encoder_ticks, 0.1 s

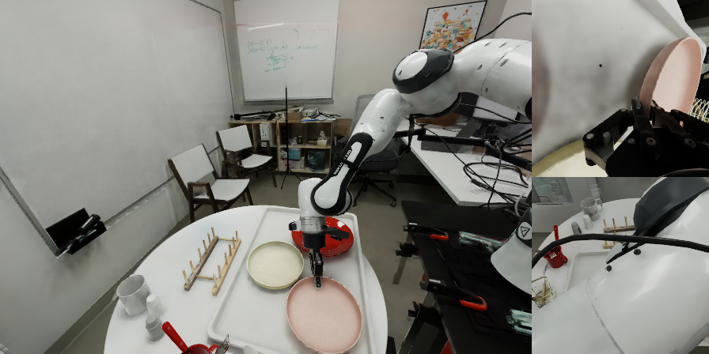R joints -60 73 36 -112 -25 146 -31, 450 -19 40, -17 57 -80, -24 77 60, 12. Camera 424 460 670, 30 -84 -44, -95 -30 -7
1368,2882,2453,770,1769,3711,1700,12

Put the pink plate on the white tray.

1383,2889,2437,785,1780,3710,1706,0
